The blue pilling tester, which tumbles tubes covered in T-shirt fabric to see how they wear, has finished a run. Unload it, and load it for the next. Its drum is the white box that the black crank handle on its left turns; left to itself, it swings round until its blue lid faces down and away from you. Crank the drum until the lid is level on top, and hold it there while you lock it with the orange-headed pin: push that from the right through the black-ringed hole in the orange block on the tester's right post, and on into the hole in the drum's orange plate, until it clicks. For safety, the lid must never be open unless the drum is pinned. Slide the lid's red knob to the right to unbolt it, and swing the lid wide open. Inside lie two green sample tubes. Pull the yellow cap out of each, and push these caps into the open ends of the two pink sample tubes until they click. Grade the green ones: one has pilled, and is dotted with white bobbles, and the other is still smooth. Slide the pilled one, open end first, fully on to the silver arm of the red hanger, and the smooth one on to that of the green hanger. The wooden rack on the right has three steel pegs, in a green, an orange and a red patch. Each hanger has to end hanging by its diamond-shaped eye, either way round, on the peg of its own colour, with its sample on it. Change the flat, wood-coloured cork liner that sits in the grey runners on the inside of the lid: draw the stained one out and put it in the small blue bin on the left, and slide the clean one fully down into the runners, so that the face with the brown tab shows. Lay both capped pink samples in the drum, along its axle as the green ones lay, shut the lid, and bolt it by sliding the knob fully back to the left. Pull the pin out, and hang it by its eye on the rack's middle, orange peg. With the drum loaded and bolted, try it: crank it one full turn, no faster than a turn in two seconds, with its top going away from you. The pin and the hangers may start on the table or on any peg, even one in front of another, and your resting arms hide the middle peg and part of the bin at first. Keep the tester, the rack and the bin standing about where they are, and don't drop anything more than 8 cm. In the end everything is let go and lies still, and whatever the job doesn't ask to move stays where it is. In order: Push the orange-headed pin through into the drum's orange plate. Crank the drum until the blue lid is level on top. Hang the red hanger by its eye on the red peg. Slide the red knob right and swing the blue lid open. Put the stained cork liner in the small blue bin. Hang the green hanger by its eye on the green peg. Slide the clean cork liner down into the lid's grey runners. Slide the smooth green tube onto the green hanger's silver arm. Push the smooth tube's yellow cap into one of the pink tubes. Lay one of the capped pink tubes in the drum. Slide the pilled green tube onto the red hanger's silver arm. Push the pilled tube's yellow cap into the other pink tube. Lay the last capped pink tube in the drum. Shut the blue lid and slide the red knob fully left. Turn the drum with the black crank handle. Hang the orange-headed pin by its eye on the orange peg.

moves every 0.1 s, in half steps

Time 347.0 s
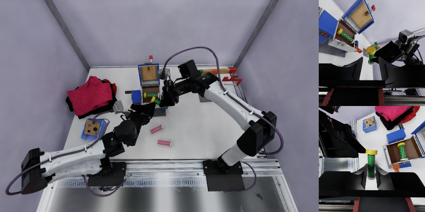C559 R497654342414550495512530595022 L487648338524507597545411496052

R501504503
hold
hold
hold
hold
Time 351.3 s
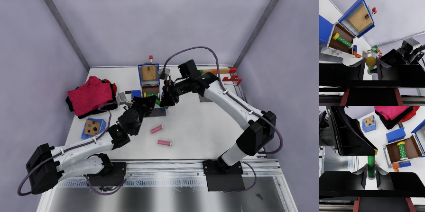C559 R498654342414551495512530595022 L489649349523507597543410496033

R528526487495500496490 L472480509503494497490
R534526483498498499490 L469484505500498500490
R544526481500496500490 L457488507498496504490
R549520479504496502490 L448488507497496505490
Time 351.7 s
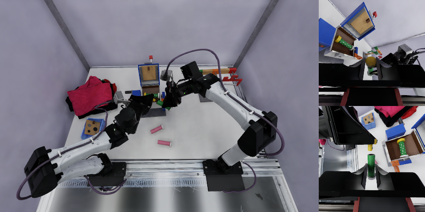C559 R502657343414552496513530595022 L485647350522507597543410497033

R561502482510492502490 L457498484494500508490
R573488481516490503490 L466512464490504513490
R593488514550492506490 L464550435481520537490
R606496542580496508490 L459586417471532562490
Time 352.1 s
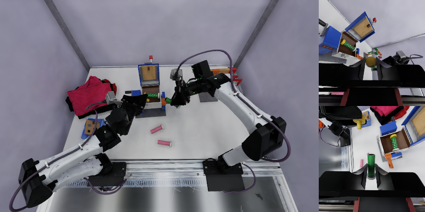C559 R514657346414551504515517598022 L478644346523509597546411497033

R622514561608502504490 L458604401468558578490
R625518578626506499490 L459614393465578585490
R627518587636510488490 L452608403465580576490
R629514597642514480490 L454594404465580561490
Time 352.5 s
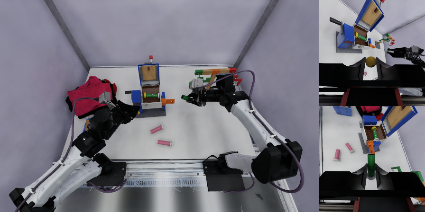C559 R535663356417543535522467592022 L468652336540529587569429492033

R632514596639520467490 L443582427468558540490
R634512591633524460490 L433574449470538526490
R626506580623528453490 L459552461480526515490
R619498572616528450490 L492528465488524508490
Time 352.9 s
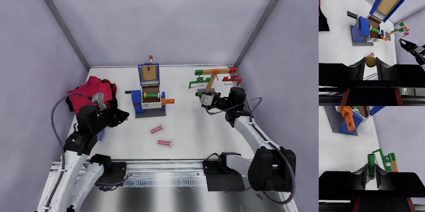C559 R556671368430529565522421558022 L456661333543545578578437494033

R606496562605528449490 L520512467496526505490
R600502555593530451490 L518504475499518502490
R590530544566528458490 L512502484499512502490
R582552538545528464490 L509502486499510502490
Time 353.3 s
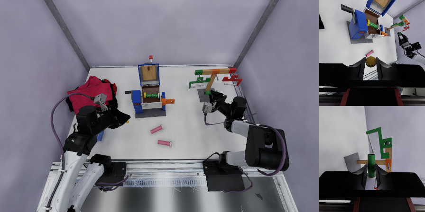C559 R572680377444518581509405528022 L457662330548546575577438489033

R553530553531520475490 L508502488499508502490
R527504570526512481490 L505502494
R507474571523506489490 L502500496
R500454572524502491490
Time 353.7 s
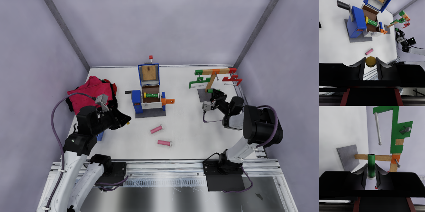C559 R578686387451517586503402521022 L458662329550547573577438487033

R485464546516500494490
R475484526508496497490
R477492511
R482496505
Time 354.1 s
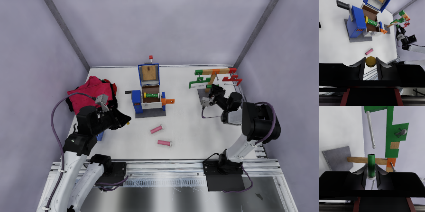C559 R576683392450514586502401517022 L458662329550547573577438486033

R491496500
R491496500
R491496500
R492496498
R492496498
R496496500
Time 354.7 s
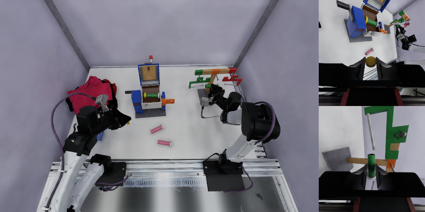C559 R575683392450514585501401517022 L458662329550547573577438486033

R498496499
hold
hold
hold
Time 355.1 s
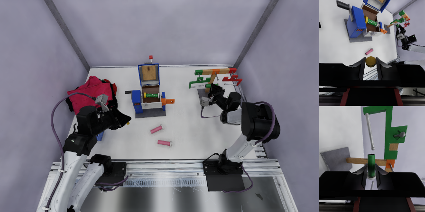C559 R575682393450513586501401516022 L458662329550547573577438486034

hold
hold
R499502497
R499502497
R499504497
R499504497
hold
R499504497
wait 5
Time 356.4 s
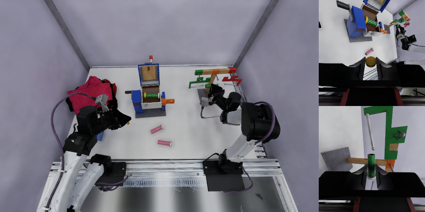C559 R575682392450513586501401516022 L458662329550547573577438486034

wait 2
R492500498
R484500497500496500490
R478500499500494500490
R478498499502494501490
R478496499502494501490
